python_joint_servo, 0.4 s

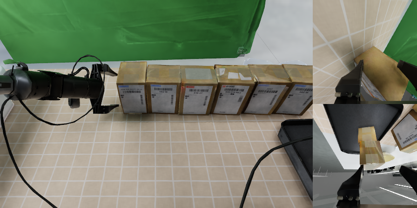R joints -8 78 -65 -40 66 -98, 286 -450 233, 24 -62 -75, 95 29 6, 99. L joints -6 112 -64 -87 24 -10, 469 152 78, 59 -47 -66, 75 1 66, 94. Camera 14 1 519, 67 2 -75, 0 -100 -2
right.servo_j([-0.137, 1.362, -1.137, -0.706, 1.152, -1.718])
right.gripper.move(0.099)
left.servo_j([-0.103, 1.959, -1.123, -1.517, 0.420, -0.179])
left.gripper.move(0.094)

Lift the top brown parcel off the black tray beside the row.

right.servo_j([-0.190, 1.364, -1.126, -0.767, 1.155, -1.737])
right.gripper.move(0.100)
left.gripper.move(0.093)
